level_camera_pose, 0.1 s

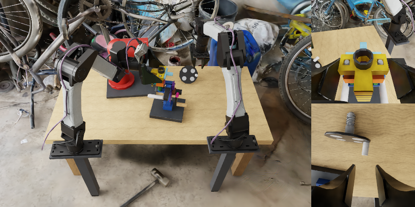R 226 884 1037, -3 98 20, 100 2 5, 38. L 28 756 838, 98 -4 -20, -20 0 -98, 86. Camera 1402, 0 75 66, 100 0 0
R556721509497598520600502505038 L507689460598496480480500402086

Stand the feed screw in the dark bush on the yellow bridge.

R556721509499598520600500504038 L507689460598496480480501402087
